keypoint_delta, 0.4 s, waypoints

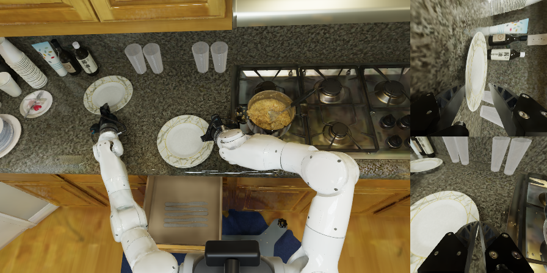R -49 1035 582, -27 70 66, 92 0 38, 0. L -549 1094 745, -28 35 89, -11 -94 33, 46. Camera 1144, -7 88 46, 100 8 0

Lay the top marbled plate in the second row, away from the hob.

R500500500 L501502500498482508503523492
